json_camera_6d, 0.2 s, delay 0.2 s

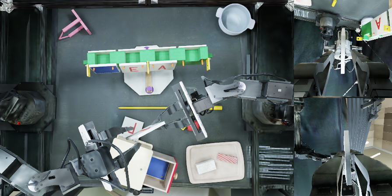R 26 70 549, -87 42 27, 42 91 -5, 7. L -34 96 513, 80 -33 49, -41 -91 6, 32. Camera 862, -1 -4 -100
{"right": {"position": [0.026, 0.070, 0.549], "rotation": [0.262, -0.068, 0.963, 0.421, 0.906, -0.051], "gripper": 0.007}, "left": {"position": [-0.034, 0.096, 0.513], "rotation": [-0.428, 0.253, 0.868, -0.414, -0.908, 0.060], "gripper": 0.032}}

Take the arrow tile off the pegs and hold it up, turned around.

{"right": {"position": [0.026, 0.070, 0.549], "rotation": [0.263, -0.065, 0.963, 0.419, 0.906, -0.053], "gripper": 0.000}, "left": {"position": [-0.035, 0.095, 0.514], "rotation": [-0.430, 0.252, 0.867, -0.415, -0.908, 0.058], "gripper": 0.000}}
